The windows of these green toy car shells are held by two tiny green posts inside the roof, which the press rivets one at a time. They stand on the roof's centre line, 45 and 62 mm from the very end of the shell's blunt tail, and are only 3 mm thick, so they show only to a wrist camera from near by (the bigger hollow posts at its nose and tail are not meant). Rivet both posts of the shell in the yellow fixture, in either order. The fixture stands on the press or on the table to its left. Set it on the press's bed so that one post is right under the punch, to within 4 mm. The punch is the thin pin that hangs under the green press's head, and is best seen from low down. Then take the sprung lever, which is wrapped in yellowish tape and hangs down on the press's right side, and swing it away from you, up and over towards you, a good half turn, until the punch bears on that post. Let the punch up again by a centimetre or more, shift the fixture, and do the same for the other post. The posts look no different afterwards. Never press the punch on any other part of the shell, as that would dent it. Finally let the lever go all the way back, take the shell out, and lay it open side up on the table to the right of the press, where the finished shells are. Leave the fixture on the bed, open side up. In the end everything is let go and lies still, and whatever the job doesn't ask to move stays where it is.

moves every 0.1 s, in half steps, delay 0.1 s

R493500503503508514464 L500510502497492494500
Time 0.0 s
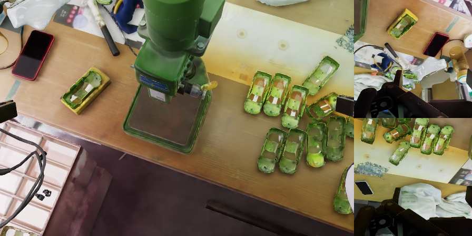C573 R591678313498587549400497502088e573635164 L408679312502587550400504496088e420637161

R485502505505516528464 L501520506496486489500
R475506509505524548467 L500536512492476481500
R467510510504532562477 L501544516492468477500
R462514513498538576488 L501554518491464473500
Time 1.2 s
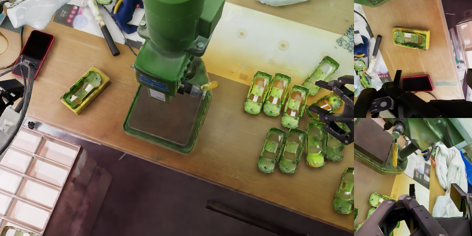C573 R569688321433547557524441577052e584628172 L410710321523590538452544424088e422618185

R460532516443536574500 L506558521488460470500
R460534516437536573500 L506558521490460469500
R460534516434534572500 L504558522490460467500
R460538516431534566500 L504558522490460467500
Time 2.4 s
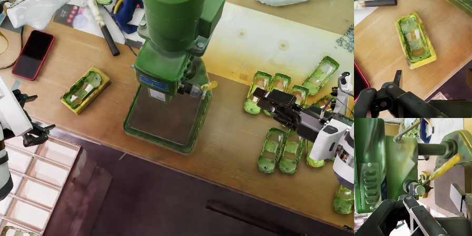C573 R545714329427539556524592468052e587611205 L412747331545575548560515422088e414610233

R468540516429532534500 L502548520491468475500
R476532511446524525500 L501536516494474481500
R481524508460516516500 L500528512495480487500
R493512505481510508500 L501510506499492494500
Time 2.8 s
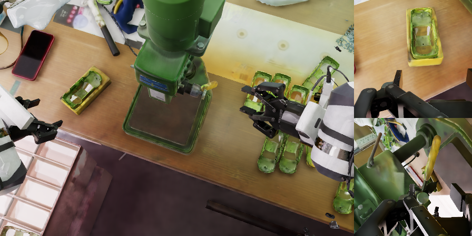C573 R540721331429547552497572431052e585609214 L412756334545571554576501435088e418611246

R496502503
hold
hold
hold
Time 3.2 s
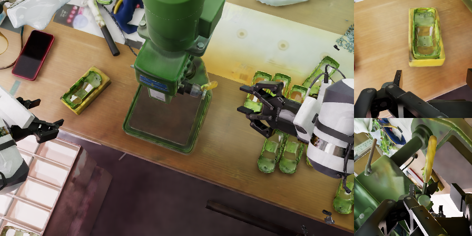C573 R539722331429548552496571430052e584609218 L413756335546571554576500435088e420612250

R489512506498502509500 L508512509502500498500
R474524515495504517500 L514522518
R458544526495506527500 L520540529504500497500
R450550536494508532500 L525546536506500497500
R448548534494510532500 L525546534506500497500
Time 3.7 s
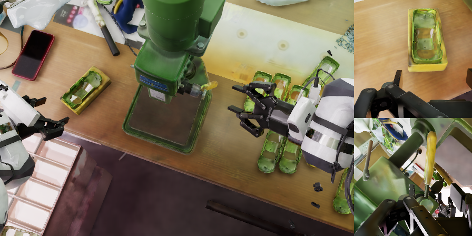C573 R532729335424536553480565427052e580609231 L417762339548568555576500435088e423616258

R449542534493508530500 L522542532
R453528533497504517500 L520532529
R459524532 L519528527
R463514529 L516524521
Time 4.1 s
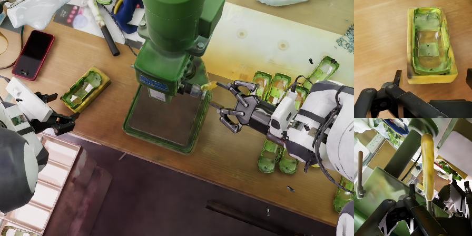C573 R523736342421527555469560426052e572612250 L421769345548568556576500435088e428621268

R466512523 L512520518
R479512516 L508514511
R484508511 L506510509
R493504505 L503506506
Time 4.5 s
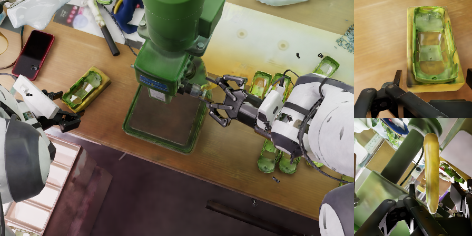C573 R518737345421527555469560426052e569614253 L423772347548568556576500435088e430624271

R496504503 L501504504
hold
hold
hold
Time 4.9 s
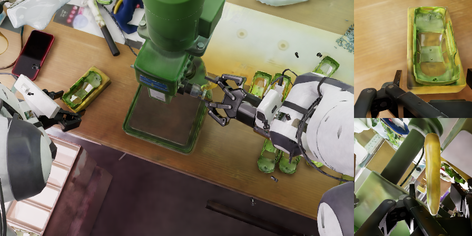C573 R517737345421527555469560426052e569614254 L423772348548568556576500435088e430624272

hold
hold
hold
hold
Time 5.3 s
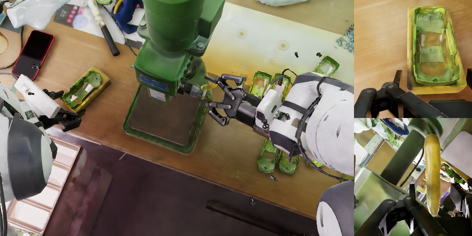C573 R517738345421528555469560426052e569614254 L423772348548568556576500435088e430624272

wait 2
R500500500500500500460 L500500500502500498460
R500500500500500500460 L500500500502500498460
R500500500500500500460 L498500498500500500460
R500500500500500500461 L500500498500500500460
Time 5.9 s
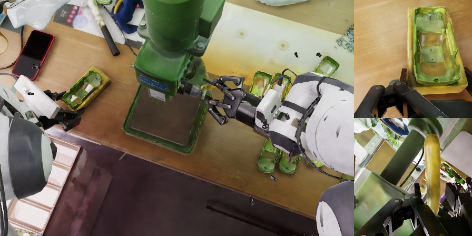C573 R517738345421528555469560426029e569614254 L423773348548567556576500435074e430625272

R500500500500500500471 L500500500500500500460
R500500498500500500481 L500500500500500500460
R500502498500500500482
R500502498500500500482
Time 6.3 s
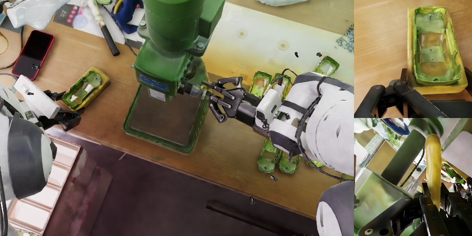C573 R517737346422527556469560426018e569614254 L423773348548567556576500435074e430624272

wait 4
L500492500
L500482500
L500458500
L502438502
L500456500
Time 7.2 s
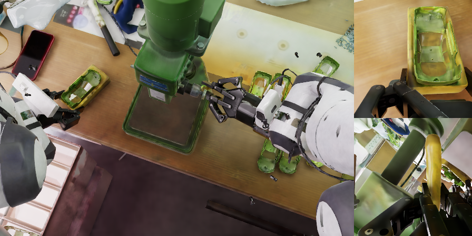C573 R517737346422527556469560426018e569614254 L423766348548567556576500435074e428621268

L502466498
L504472499
L505458503
L502462500
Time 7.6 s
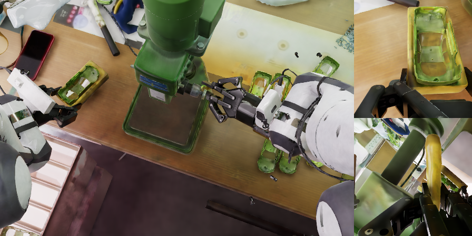C573 R517737346422527556469560426018e569614254 L423759348548567556576500435074e426617261

L507478495500504498490
L511484496500506498490
L514484497500506498490
L512484498502506500490
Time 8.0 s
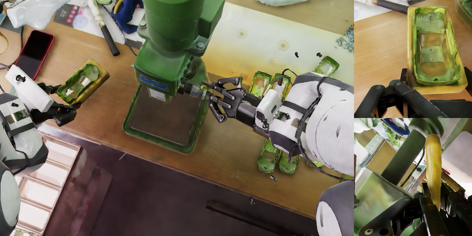C573 R517737346422527556469560426018e569614254 L425756346550567554574500432074e424615256

L511486496502506500490
L513488495500506498490
L509490496
L504490501
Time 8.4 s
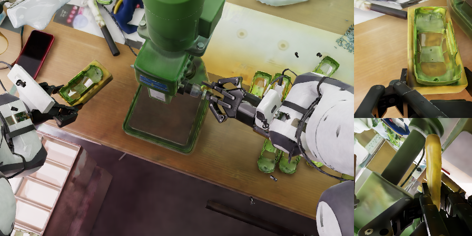C573 R517737346422527556469560426018e569614254 L427755345552567552571500430074e424614254

L503494504
L502496502
L502496502
L502496502
L502496502
L500496502
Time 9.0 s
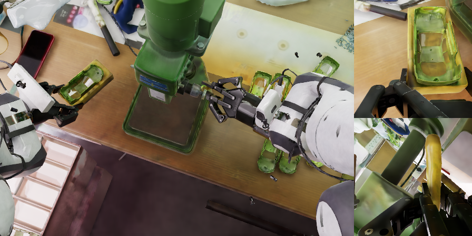C573 R517737346422527556469560426018e569614254 L427754345552567553571500430074e424614254

hold
hold
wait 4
L528502487500518500490
L554502473500532500490
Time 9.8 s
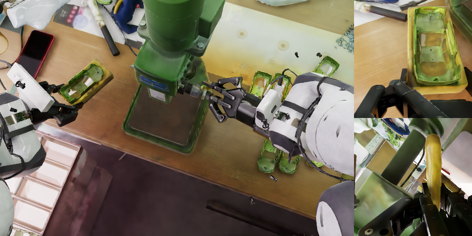C573 R517737346422527556469560426018e569614254 L429754345555567550568500426074e424614253

L565504465500536500490
L561504466500534500490
L563504466500536500490
L561504468500536500490
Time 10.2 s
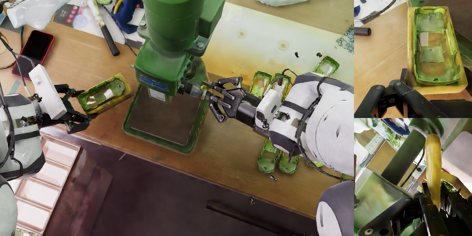C573 R517737346422527556469560426018e569614254 L443755337566567533545500411074e425614254

L561506470500536500490
L562506472500536500490
L563512486498522500490
L563516500500510500490
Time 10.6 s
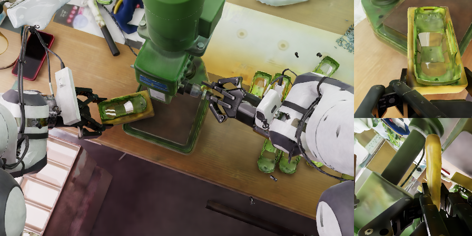C573 R517737346422527556469560426018e569614254 L456755332573567517523500403074e428615255

L563516510
L561514513
L558506515
L554504514
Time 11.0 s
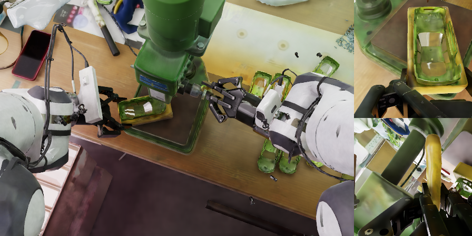C573 R517737346422527556469560426018e569614254 L469758333573567516521500402074e433616258

L532504510
L526504509
L526502507
L534502510
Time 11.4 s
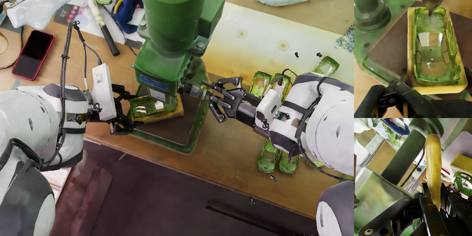C573 R517737346422527556469560426018e569614254 L476758335573567516521500402074e436617258

L526504507
L517504505
L513502506
L515502505
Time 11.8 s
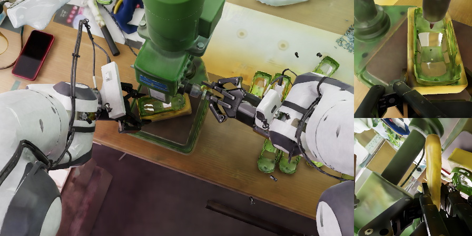C573 R517737346422527556469560426018e569614254 L481758336573567516521500402074e437617259

L517504505
L513504504
L507508503
L502510502
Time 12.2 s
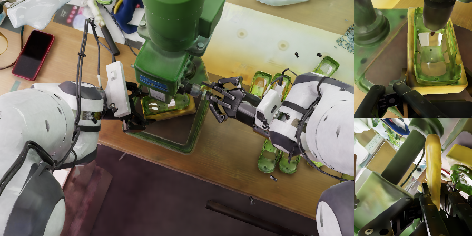C573 R517737346422527556469560426018e569614254 L483758337573567516521500402074e438618259

L500510500
L502504502
hold
hold
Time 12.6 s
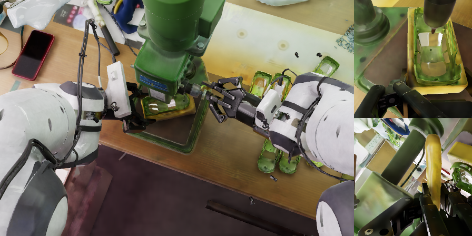C573 R517737346422527556469560426018e569614254 L483759337573567516521500402074e439618260

hold
hold
hold
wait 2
R501494506517500493490 L498500500
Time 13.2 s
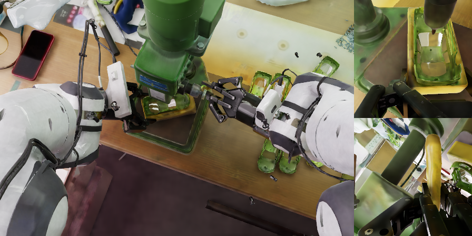C573 R517737346422527556469560426018e569614254 L483759337573567516521500402074e439618260

R505486515532500486490
R511468526557502477490 L498500500
R513456534574500470490 L498498502
R509446527578500469490 L498500502
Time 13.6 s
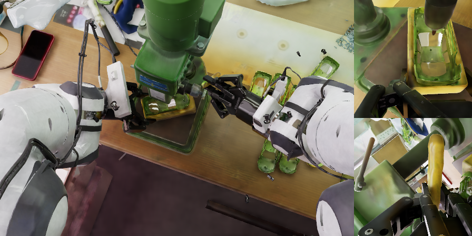C573 R519732350426517564482588456018e569614255 L483759337573567516521500402074e439618260

R506444519576500471490 L498502500
R502440510578500471490
R498440502578498471490
R494442491576498469490
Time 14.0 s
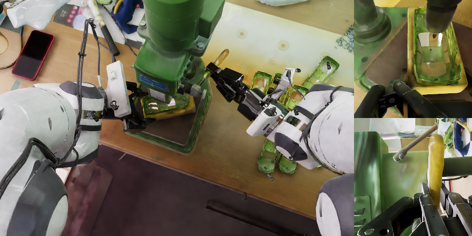C573 R521721353427496569505599511018e569615256 L483759337573567516522500402074e439618260

R491442483576498469490
R487446472577498467490
R483452467577496467490
R480460457575496467490
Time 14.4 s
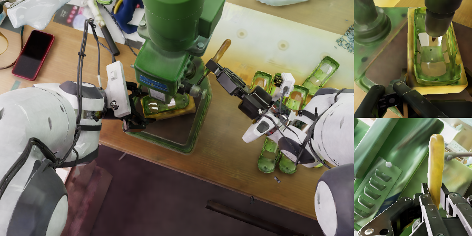C573 R519709350424477561528573563018e570616259 L483759337573567516522500402074e439618260

R477466453575496467490
R476478448575496467490
R473486444575496467490
R473498442573496466490
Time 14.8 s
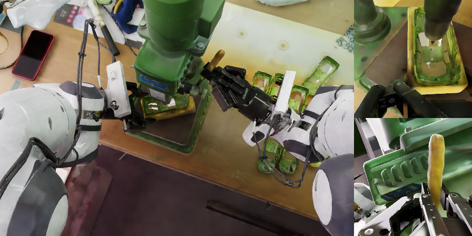C573 R515702341417465544540519590018e570617261 L483759337573567516521500402074e439618260

R472506440573496466490
R473518442574496463490
R473526444574496463490
R476538450573498464490
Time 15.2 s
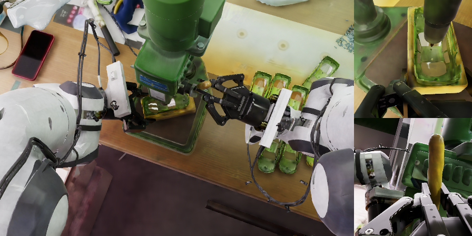C573 R510702329409467524537458583018e570618262 L483759337573567516521500402074e439618260

R479544453574498463490
R483548463569500465490
R487548472563500466490
R491544483552500472490
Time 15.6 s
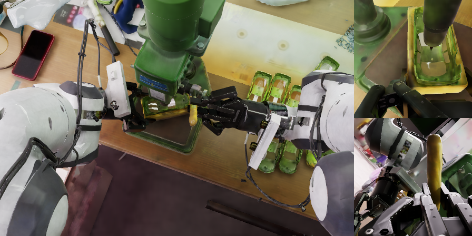C573 R506710320402480509522415548018e569617261 L483759337573567516521500402074e439618260

R494540489542500476490
R497534494533500481490
R498528498524502485490
R498524500512500490490
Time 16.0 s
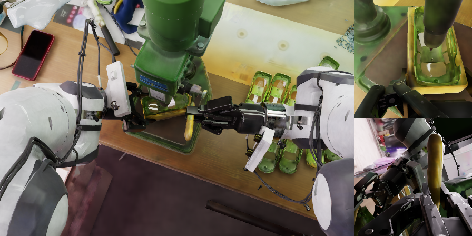C573 R506713319401487506514404525018e569616259 L483759337573567516522500402074e439619260

R500524498504500491490
R500524498502500491490e504500501
R500524498502500491490
R500524498502500491490
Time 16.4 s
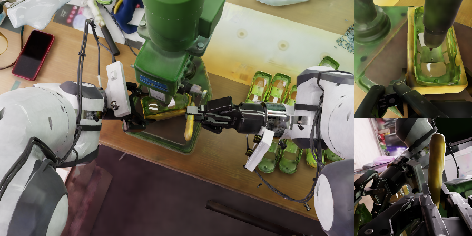C573 R506713319401488506513404524018e570616259 L483759337573567516522500402074e439619260

R500524498502500491490
R500524498502500491490
R500524498502500491490
R500524498502500491490
R500524498502500491490
R500524498502500491490
R500524498502500491490
R500524498502500491490
R501508504480500500490
R504494509457498510490
R511474524433500523490
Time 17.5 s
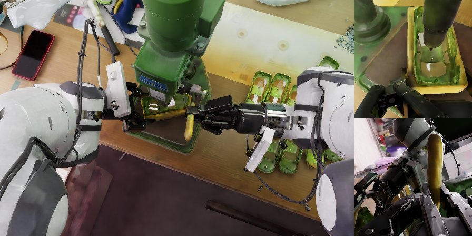C573 R506712319401485508517409539018e570616259 L483759337573567516521501402074e439618260

R515464536420500531490
R519468545417500532490
R520476551417500532490 L501500504
R523488555417500532490 L501500506
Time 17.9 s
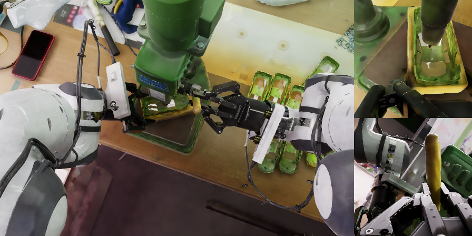C573 R510703328408468522535456583018e570618262 L482759337573567516521501402074e439618260

R523496559417500532490 L501500504
R520506549430500526490
R514512540445500519490
R506512521471500508490
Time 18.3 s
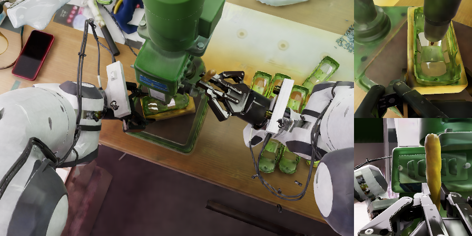C573 R514702338416464540538511592018e571618262 L483759337572567516521500402074e439618260

R499512506491500498490
R496510499
R496510499
R496510499
R496510499
R496510499
R496510499
R496510499
R496510499
R496510499
R496510499
R496510499
R496510499 L506498501
R496510499 L511496502
R496510499 L515496505
